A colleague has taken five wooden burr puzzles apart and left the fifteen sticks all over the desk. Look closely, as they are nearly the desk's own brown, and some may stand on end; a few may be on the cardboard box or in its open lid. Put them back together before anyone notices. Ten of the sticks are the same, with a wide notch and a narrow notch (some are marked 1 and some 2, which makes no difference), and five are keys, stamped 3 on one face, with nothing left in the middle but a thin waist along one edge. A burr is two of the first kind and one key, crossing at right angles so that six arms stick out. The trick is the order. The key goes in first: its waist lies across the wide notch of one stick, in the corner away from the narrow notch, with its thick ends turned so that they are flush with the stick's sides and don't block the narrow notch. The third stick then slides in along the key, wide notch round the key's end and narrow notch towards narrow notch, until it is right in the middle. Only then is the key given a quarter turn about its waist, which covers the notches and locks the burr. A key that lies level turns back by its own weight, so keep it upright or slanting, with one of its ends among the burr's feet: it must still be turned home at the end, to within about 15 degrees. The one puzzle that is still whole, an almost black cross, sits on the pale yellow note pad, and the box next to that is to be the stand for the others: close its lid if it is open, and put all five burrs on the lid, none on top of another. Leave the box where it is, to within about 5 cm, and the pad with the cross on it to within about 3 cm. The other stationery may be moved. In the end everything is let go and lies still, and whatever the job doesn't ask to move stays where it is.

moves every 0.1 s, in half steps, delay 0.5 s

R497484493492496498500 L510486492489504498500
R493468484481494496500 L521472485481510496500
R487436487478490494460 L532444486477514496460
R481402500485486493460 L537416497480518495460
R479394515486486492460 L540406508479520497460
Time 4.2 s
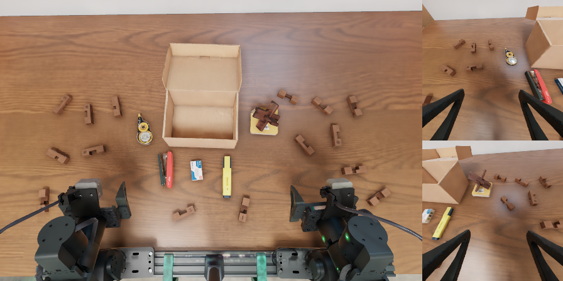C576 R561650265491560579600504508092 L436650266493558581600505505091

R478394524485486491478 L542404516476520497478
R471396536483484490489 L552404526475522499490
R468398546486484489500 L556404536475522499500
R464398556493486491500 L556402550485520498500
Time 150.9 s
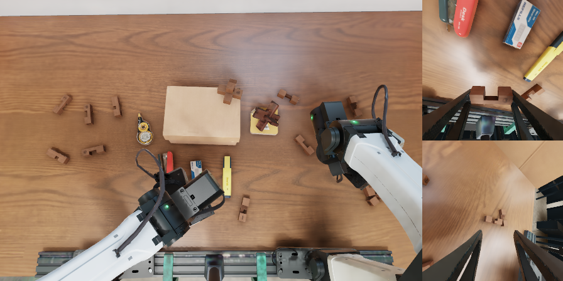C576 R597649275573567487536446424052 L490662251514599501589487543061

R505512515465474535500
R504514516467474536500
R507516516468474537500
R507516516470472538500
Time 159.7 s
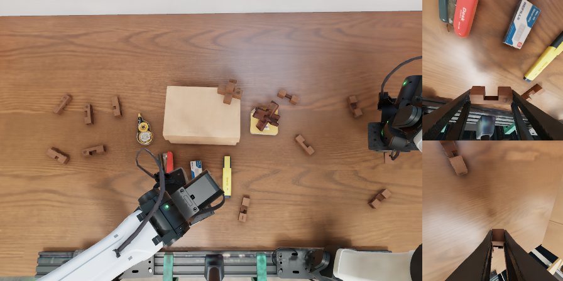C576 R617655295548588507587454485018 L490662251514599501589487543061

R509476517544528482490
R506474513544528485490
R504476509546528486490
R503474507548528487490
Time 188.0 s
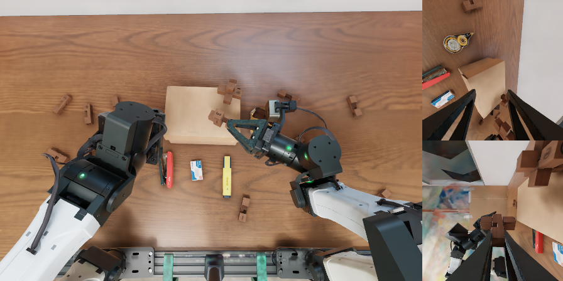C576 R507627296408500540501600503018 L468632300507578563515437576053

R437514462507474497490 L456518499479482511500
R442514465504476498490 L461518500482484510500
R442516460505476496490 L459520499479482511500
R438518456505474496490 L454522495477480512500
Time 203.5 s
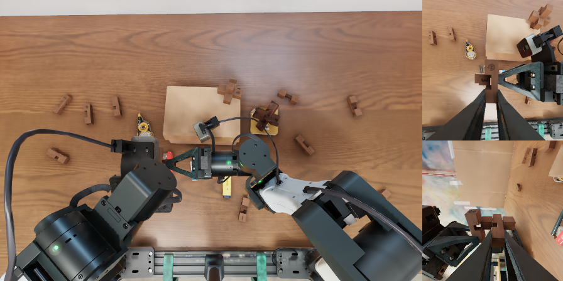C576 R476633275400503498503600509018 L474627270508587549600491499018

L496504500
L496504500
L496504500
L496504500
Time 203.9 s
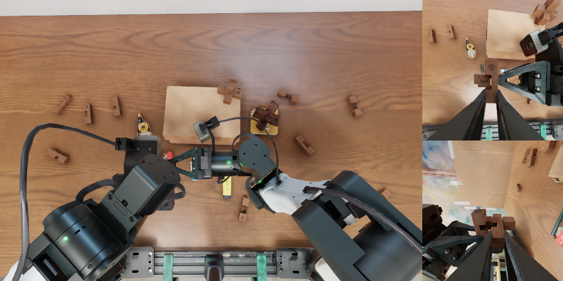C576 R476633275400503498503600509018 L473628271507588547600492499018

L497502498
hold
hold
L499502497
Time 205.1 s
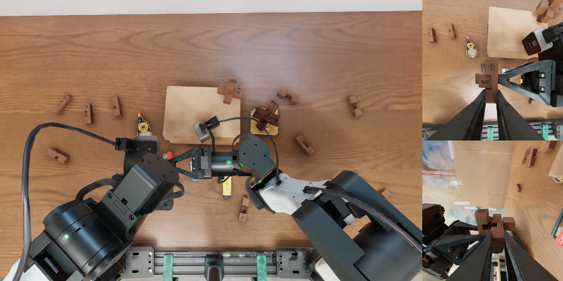C576 R476633275400503498503600509018 L473629270507588546600493499018

L500510500495500504490
L502512501495500504490
L501514503495498504490
L503510502
L506508501
R501494498 L504504500
R501494498 L504504500
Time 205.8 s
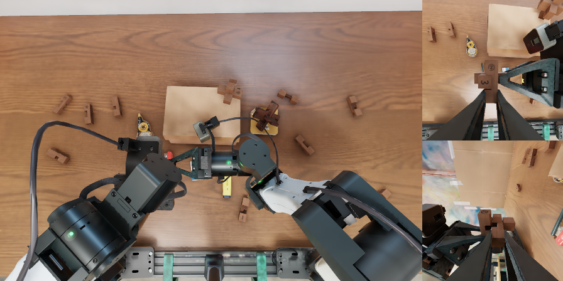C576 R476633275400503498503600509018 L473630270505589544600495499018

R501494498 L505502499
R501494498 L505502499
R501494498 L504502500
R501494498 L504502500
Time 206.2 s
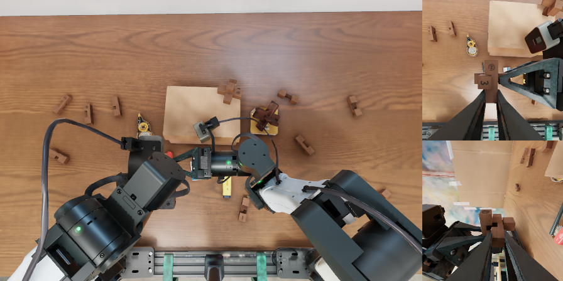C576 R476634275400504498504600508018 L473631271503590544600497499018

R501494498 L505502499
R501494498 L505500499
R501496498 L504498500
R501496498 L504498500
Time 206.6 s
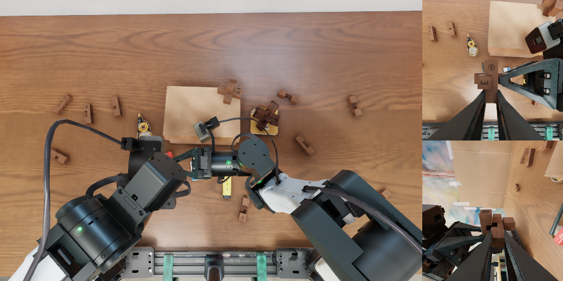C576 R476634275400504498504600508018 L473631271503590544600497500018

R501496498 L504498500
R501496498
R501496498
R501496498
R500506500 L500494500
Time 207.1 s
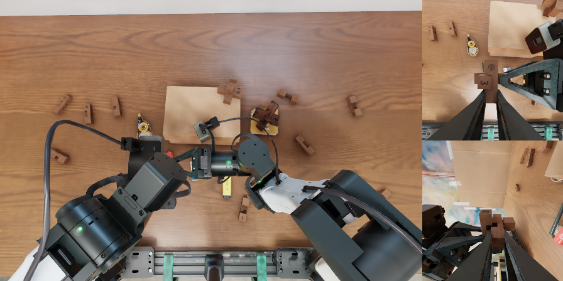C576 R476634275400504499504600508018 L473631271503590544600497500018

R499510502 L500492500
R499508502 L499492502
R499508502 L503492502
R499508502 L505494503
R499506502 L507500504499500502490
R499506502 L507506504498502503490
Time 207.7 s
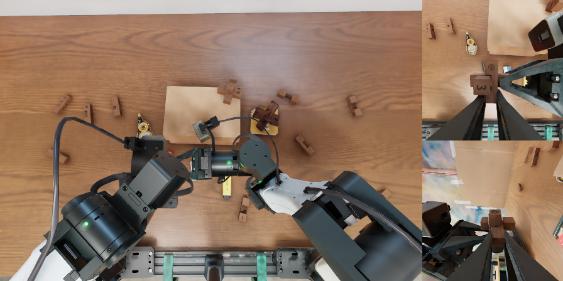C576 R476632275400502497502599510018 L474632270503591542600497500018

R499504502 L506510506497502505490
L506512506494502506490
L507514504494502506490
L507516504494502506490
L507510504
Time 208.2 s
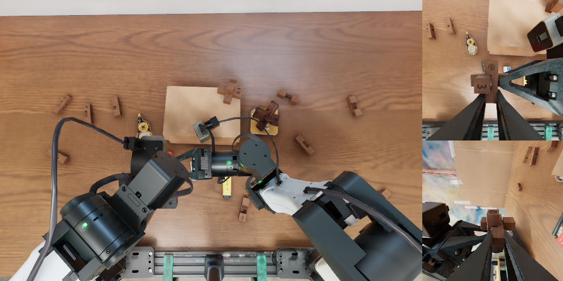C576 R476633275400503497503600509018 L474633270502591542600497500018

L505508503
L506508501
L506508501
L506508501
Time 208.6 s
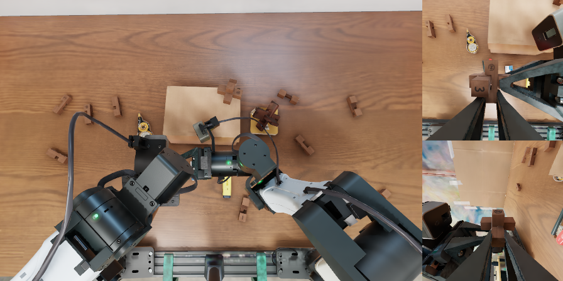C576 R476633275400504498503600508018 L474634271499592540600501500018

L506508501
L505506499
R499496497 L505504499
R499496497 L505504499
R499496497 L505504499
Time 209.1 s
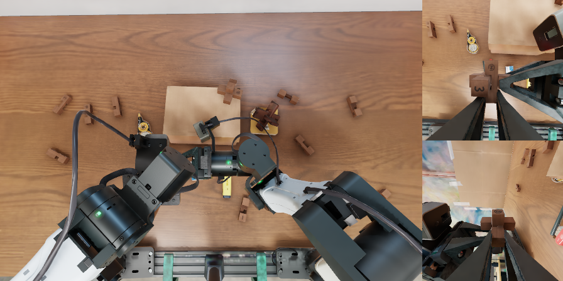C576 R476634276400504499504600508018 L474635271498592540600502501018

R499494497 L505502499
R499494497 L505502499
R499494497 L505502499
R499494497 L504502498
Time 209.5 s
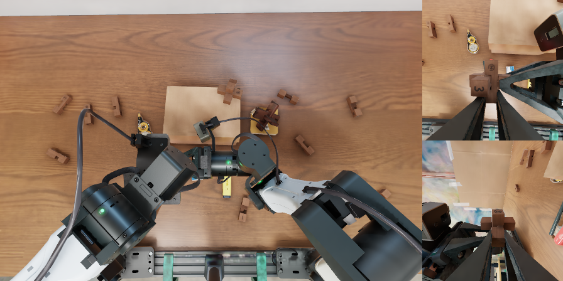C576 R476634276400504499504600508018 L474635271497592539600502501018

R499494497 L504502498
R499496497 L504502498
R499496497 L504502498
R499496497 L504502498
R499496497 L504502498
R499496497 L504504498
R499496497 L501502498
R499498497 L500500500500500500490
R499498497 L500500500500500500514
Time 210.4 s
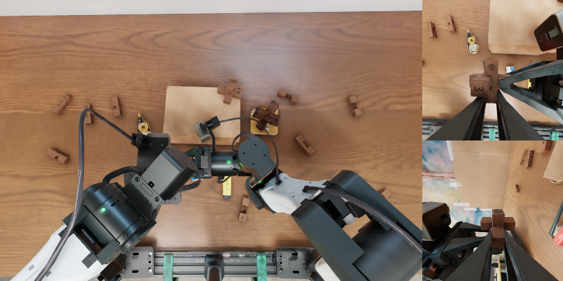C576 R477634276400504499504600508018 L474635272497592539600503500018

R499498497 L500500500500500500513
L500500500500500500510
R498506496 L494494506506498501500
R499506497 L492492509508496502500
R499506497 L490492508508496502500
R499506497 L491480507513496498500
R499506497 L490466505518496494500
R499504497 L486448503523496486500
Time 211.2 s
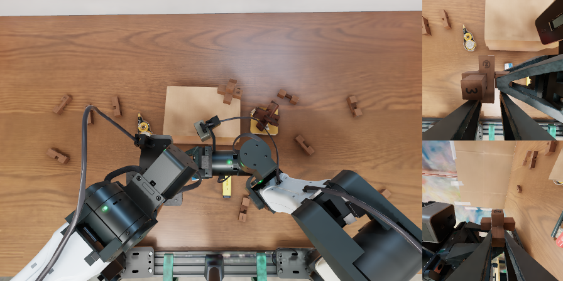C576 R477633276400502499502599510018 L475636270500593536600501498029

R498504499 L483440501526494483500
R499504502 L477446507527496493500
R501504505 L468460511524494507500
R504504512 L468472511521494512506
R504504512 L472472509519496511507
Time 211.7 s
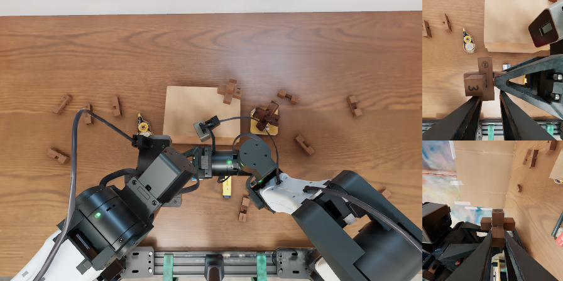C576 R477633275400503498502600509018 L475632270504591541600497498029

R504502512 L477478503514498508500
R504504512 L483486501510498506500
R504502512 L486494501506498506500
R504504509 L488496500503498507500
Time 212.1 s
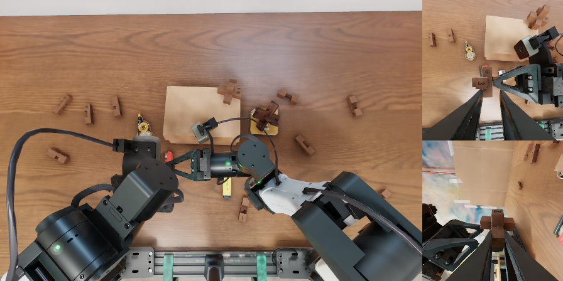C576 R476633274400503496503600509018 L473625271508585552600492498032

R503504507 L488498500
R501504505 L489498498
R501502505 L489500498
R501502503 L492500498
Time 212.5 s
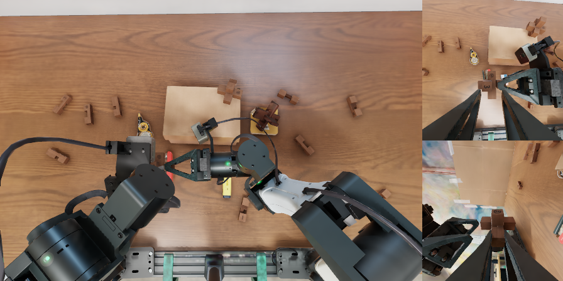C576 R476633274400503496503600509018 L472622272507582557600493498036

L495500497
hold
hold
hold
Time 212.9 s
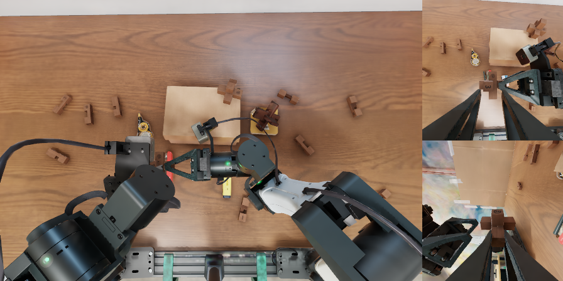C576 R476633274400503497503600509018 L471622272505582558600495499036

hold
L500510507
L499518513502500501500
L499522513
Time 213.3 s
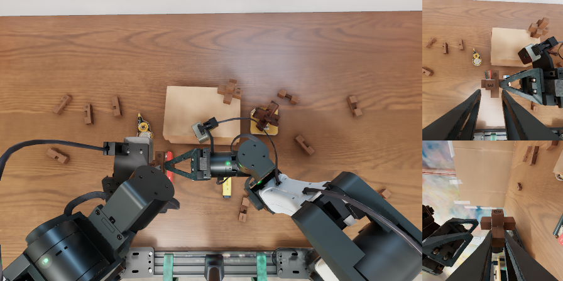C576 R476633274400503497503600509018 L471622272504582558600496499036

L493532512497498505500
L491532511497496505500
L493534512497496505500
L491532511497496505500
L488532512496496507500
L488532512496496507500
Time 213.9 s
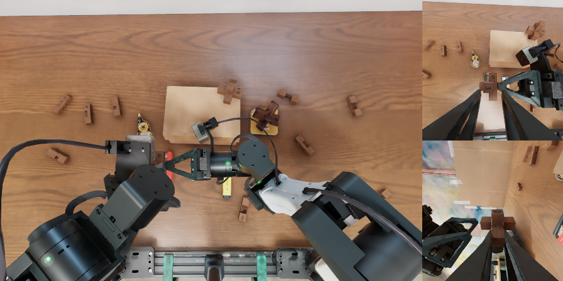C576 R476633274400503497503600509018 L472622273505580560600495498036

L490530508497498505500
L492526505
L492520502
L492518502
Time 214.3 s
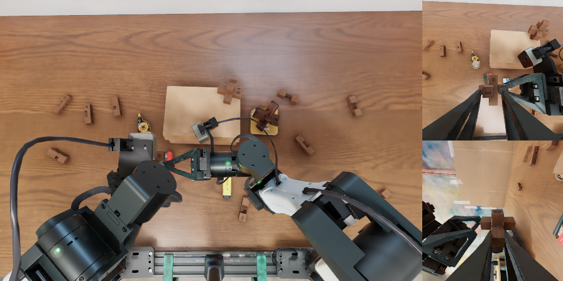C576 R476633274400503497503600509018 L472625275504580560600496498036

L492518502
L492518502
L495516501
L497510501
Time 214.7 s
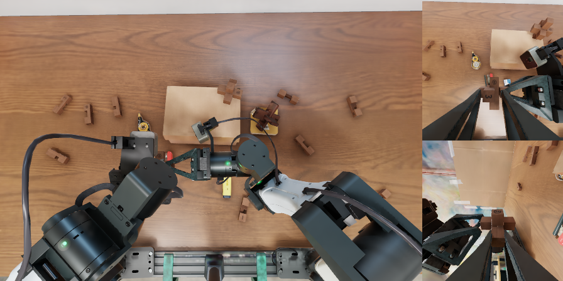C576 R476633274400503497503600509018 L471626276503580560600497498036

L500506500
hold
hold
hold
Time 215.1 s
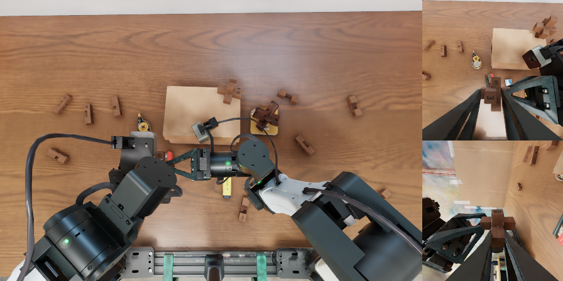C576 R476633274400503497503600509018 L470628276502581559600498499036

hold
L500500500500500500464
L500500500500500500464
L500500500500500500483
L500500500500500500483
L500500500500500500483
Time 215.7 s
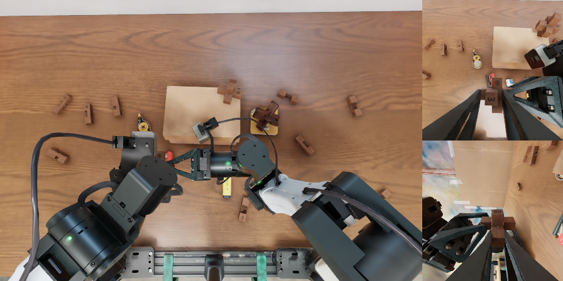C576 R476633274400503497503600509018 L470628276501581559600499499036

L503500499499512502490
L507500500501524503490
L511500497500536504490
L510500495500542504490
L510500495500548504490
L511500493500552504490
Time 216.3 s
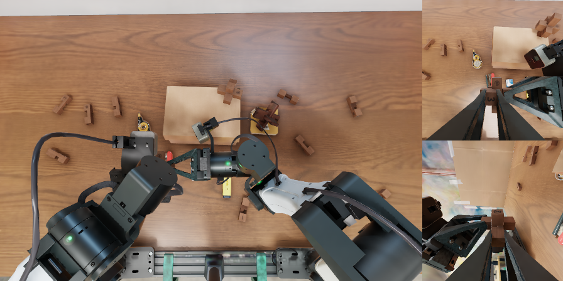C576 R476633274400503497503600509018 L470628276502581559600499499018

L510500492501554505490
L510500492500556507490
L511500490502556508490
L510500492502558508490
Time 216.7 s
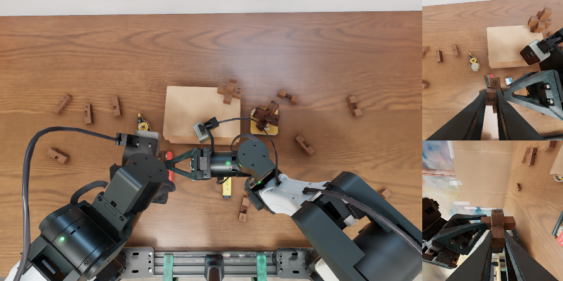C576 R476633275400503498503600509018 L471629277510581558598500483018

L508500491502558508490
L508500491505558508490
L508500491505556508490
L508500491504556509490
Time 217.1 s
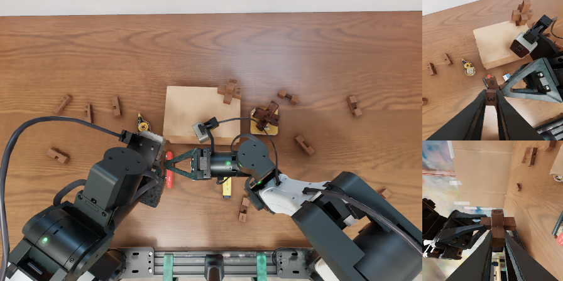C576 R476633275400503498503600509018 L472629277523581554591501459018

L507500492504556509490
L507494492504556509490
L506492494505556508490
L505492496505556508490
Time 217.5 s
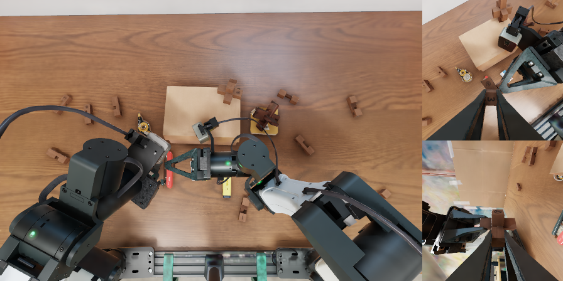C576 R476633275400503498503600509018 L472629277535581548578503437018

L503492495507556509490
L503492495508554507490
L502492497508554507490
L502496497507554509490
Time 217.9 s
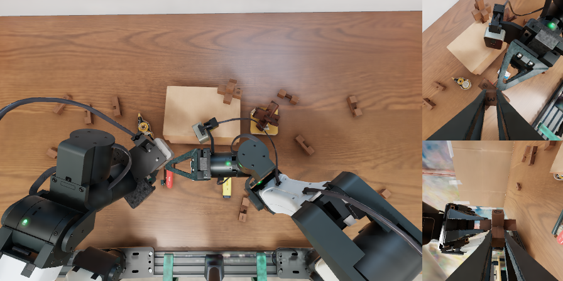C576 R476633274400504497503600508018 L473629276544581538559506420018

L501494498507552509490
L500494500508550507490
L499494502509544505490
L499492506509538505490
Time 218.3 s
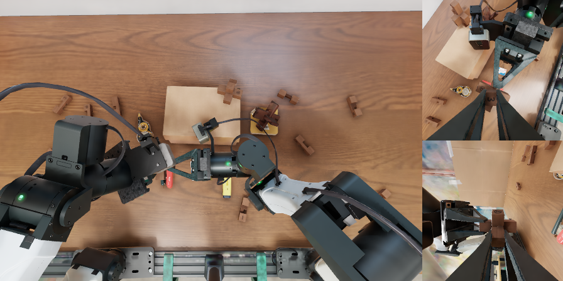C576 R476634274400504497504600508018 L474629275551582526536507407018

L499492506507526504490
L498494508505514503490
L497494505503506502490
L497494505
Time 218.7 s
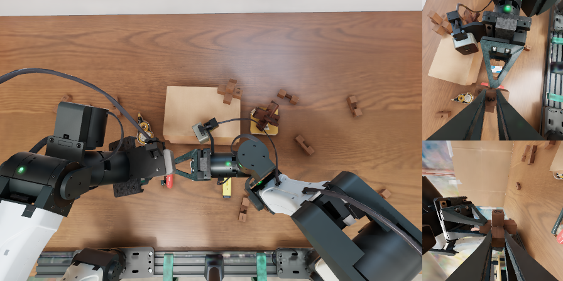C576 R476634274400504497504600508018 L474629275553584514513508401018

L497494505
L497494505
L497494505
L497494505
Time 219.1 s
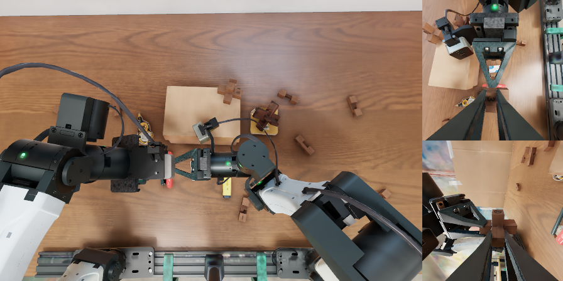C576 R476634275400504498504600508018 L474629275553584510502511401018

L497494505
L497494505
L498496503
L499496502
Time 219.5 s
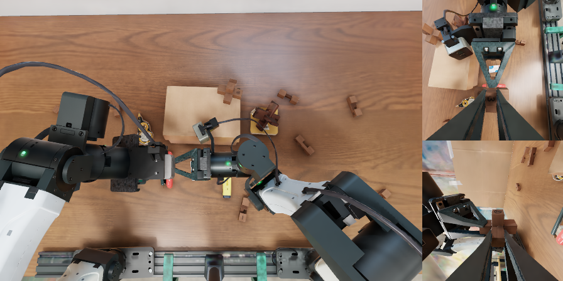C576 R476634275400504498503600508018 L474629275553584509501510401018

hold
hold
R501502498500498500536
R501502498500498500536
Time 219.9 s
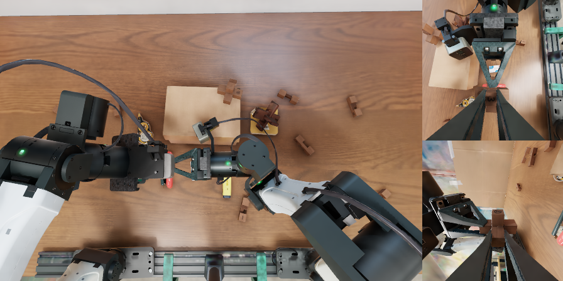C576 R476633275400503498503600509018 L474629275553584510502510401018

R500502500500500500526
R500502504 L509494496500504496490
R501502505 L512494496501504494490
R501502505 L512494496501504494490
R500502504 L510496495499504495490
R516502505 L510496495499502495490
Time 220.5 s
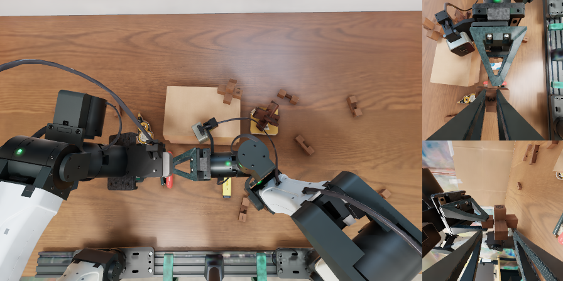C576 R476633274400503496503600509052 L472629276550586511503511401018

R533502503 L509496496
R555504502 L507498497
R568506492 L504498498
R572514497486500489500 L503496511498496499490
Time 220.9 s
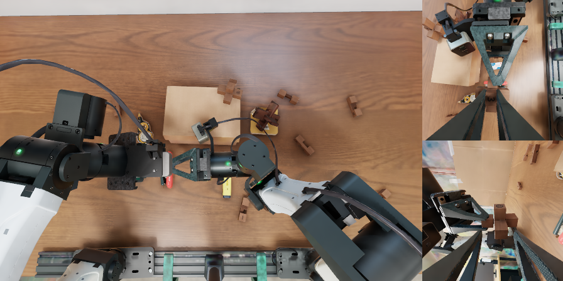C576 R476633274400503496503600509052 L473629276551585511502511401018

R571526506475504480500 L502494524498490499490
R568514520476512478539 L503490537498486499490
R563494531484516481539 L504494544496484500490
R561476539491522483519 L502494550497482501490
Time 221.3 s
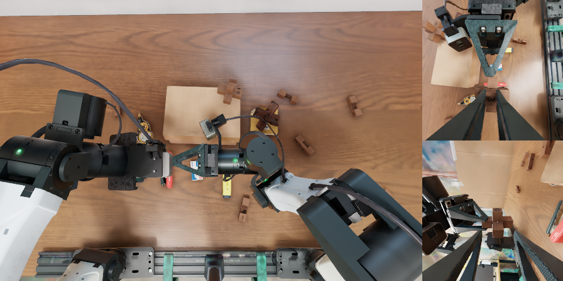C576 R483633277400503500503600509052 L473628276552584511502511401018

R557464548499524483500 L502496555497480501490
R559458557502528480500 L500496558497478501490
R563458559502532478500 L501496561496478502490
R566464556501532475500 L499498564495476504490
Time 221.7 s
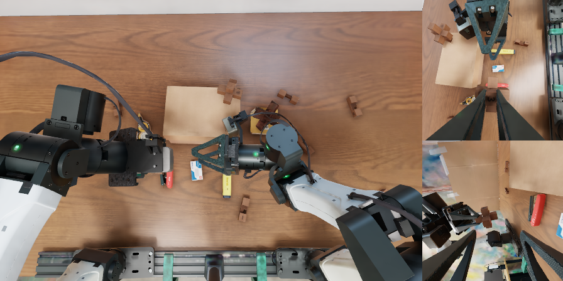C576 R495637282402517507516598488090 L474626280553584513506511401018

R569472553500532472500 L496500568497476505490
R572482548500530469500 L495504570497476505490
R572488543496528467500 L495504570497476505490
R574496535494526464500 L497506571497474505490
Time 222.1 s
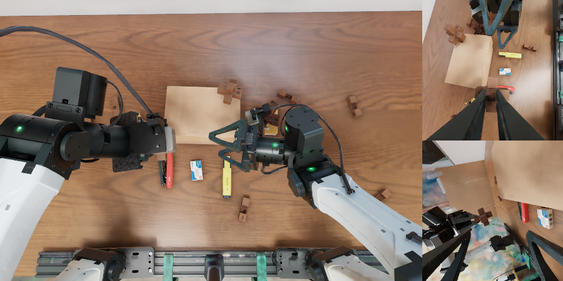C576 R505634289406530518525594475091 L475624287553583516513511401018

R575500534494524464500 L496506572497474505490
R578504526492522463500 L496510572497474505490
R580508522488520462500 L496512572497474505490
R580516518484518460500 L494514571497474505490
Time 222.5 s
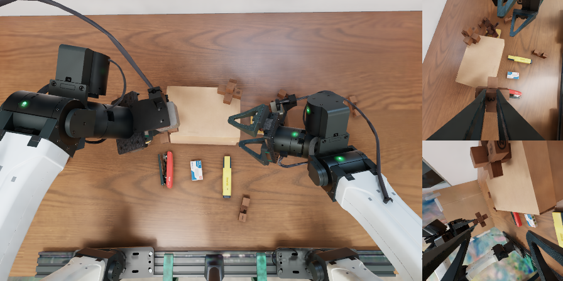C576 R517632295416546529534586462091 L476623297552583520522510403018

R581524516480516460500 L495516570495474504490
R584534508475512459500 L495518570497476505490
R584536504473510460500 L498518569498478503490
R583534501473508460500 L497526559497480505490
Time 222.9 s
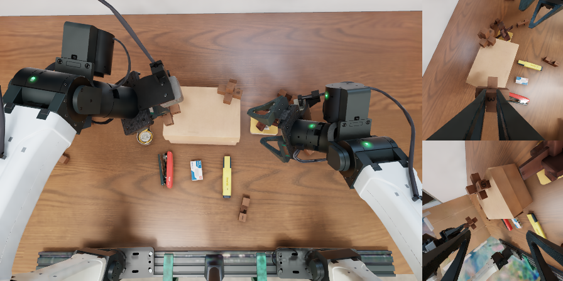C576 R529633298430564533543574448091 L477622307551583525532509406018

R583534501472506462500 L495532551495484504490
R584538499469502463500 L494530534494486506490
R585542498466500463500 L493522524497490505490
R584548499467498466500 L491514518500492504490
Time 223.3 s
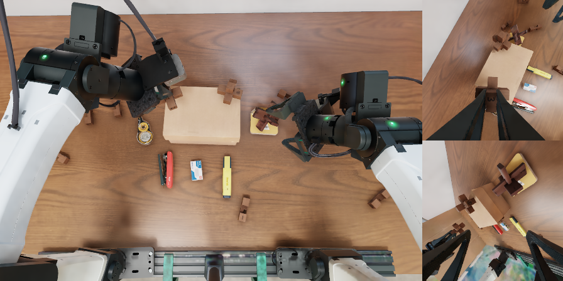C576 R541636298446580526551556434091 L478623317549582529540508409018

R584552499466496468500 L491510518501494505490
R576558509470496473500 L490512517501494505490
R563558515477496477500 L491512515501494505490
R553554513481498481500 L491514511499494506490
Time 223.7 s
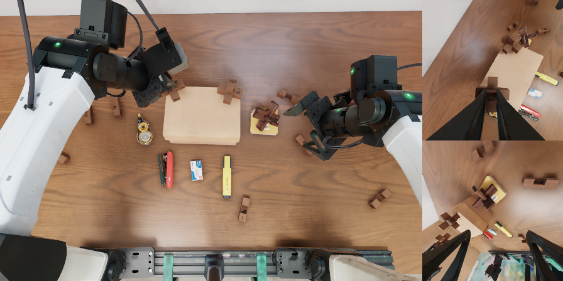C576 R553641298462591512556534425091 L479625321548583528544505411018

R535534505485498486500 L493510508500496504490
R523532493486498492500 L496506507
R514532488484498495500 L498500503
R510536483483500497500
